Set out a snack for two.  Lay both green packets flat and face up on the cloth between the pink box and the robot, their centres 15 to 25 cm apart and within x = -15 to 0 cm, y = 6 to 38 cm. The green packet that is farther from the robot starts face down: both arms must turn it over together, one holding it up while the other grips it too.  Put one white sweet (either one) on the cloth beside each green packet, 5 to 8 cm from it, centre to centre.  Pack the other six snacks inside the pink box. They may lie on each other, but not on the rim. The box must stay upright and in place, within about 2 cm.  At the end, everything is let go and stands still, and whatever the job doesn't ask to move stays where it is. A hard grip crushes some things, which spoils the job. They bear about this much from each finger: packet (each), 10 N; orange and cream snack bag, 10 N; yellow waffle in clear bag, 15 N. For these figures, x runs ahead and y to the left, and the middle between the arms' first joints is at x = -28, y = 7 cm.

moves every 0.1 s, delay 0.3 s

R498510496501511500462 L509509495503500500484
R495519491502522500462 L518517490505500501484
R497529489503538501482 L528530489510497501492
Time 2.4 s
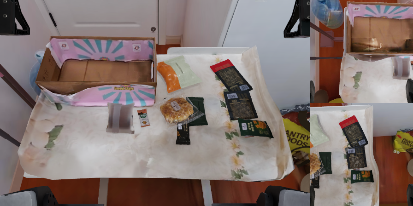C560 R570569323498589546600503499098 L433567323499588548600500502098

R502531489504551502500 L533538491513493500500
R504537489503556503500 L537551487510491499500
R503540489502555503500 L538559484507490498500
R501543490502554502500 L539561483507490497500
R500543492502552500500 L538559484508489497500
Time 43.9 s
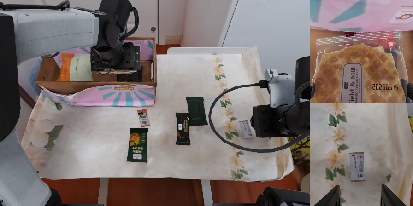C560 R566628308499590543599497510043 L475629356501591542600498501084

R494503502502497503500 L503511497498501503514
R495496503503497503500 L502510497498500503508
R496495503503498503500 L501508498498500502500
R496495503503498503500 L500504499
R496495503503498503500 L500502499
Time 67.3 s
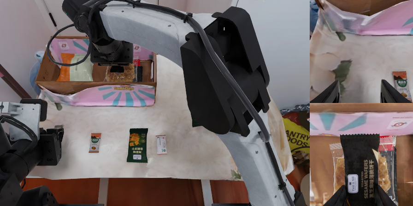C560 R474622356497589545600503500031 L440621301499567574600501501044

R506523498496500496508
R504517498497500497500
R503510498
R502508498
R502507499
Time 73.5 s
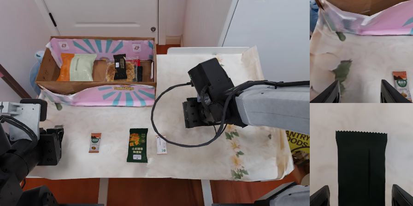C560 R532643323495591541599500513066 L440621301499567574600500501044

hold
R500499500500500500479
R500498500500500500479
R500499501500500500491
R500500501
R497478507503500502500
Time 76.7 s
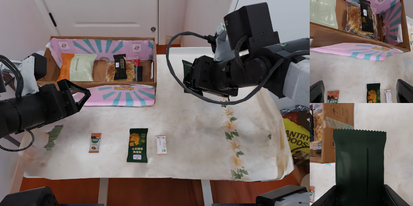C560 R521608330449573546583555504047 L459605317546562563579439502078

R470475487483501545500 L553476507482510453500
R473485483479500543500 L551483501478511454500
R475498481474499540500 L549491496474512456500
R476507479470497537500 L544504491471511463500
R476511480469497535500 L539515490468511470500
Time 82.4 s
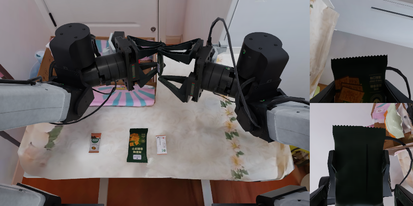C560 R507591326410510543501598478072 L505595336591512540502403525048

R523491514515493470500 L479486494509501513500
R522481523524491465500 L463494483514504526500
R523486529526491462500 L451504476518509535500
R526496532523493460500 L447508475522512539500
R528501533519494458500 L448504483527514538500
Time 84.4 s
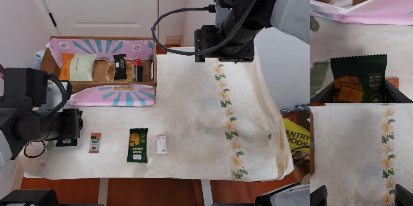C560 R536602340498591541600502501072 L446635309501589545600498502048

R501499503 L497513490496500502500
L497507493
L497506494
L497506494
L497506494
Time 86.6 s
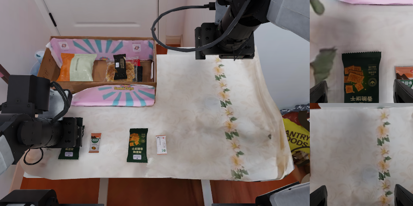C560 R536601341501591541600499500072 L444629304498592540600501501071

L500484504
L500488504
L500489504
L500489505
L500489505
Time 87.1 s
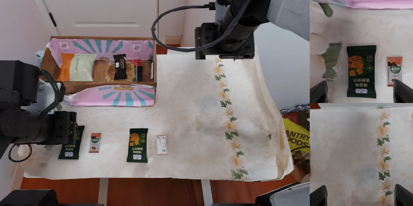C560 R536601341501591541600499500072 L444624303498592539600501501071

L500491504
L500496502
hold
hold
hold
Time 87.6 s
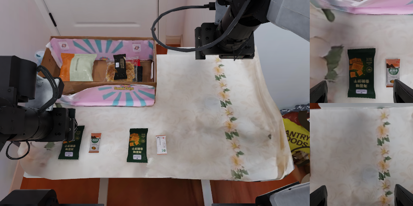C560 R536601341501591541600499500072 L444621304498591541600501501071

hold
hold
hold
hold
hold
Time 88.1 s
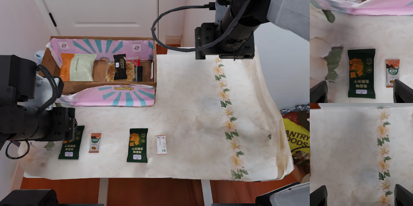C560 R536601341501591541600499500072 L444621304498591541600501501071

hold
hold
hold
hold
hold
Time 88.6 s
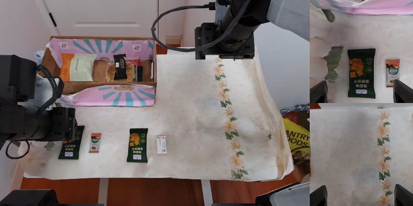C560 R536601341500591541600500500072 L444621304498591540600501501071

done
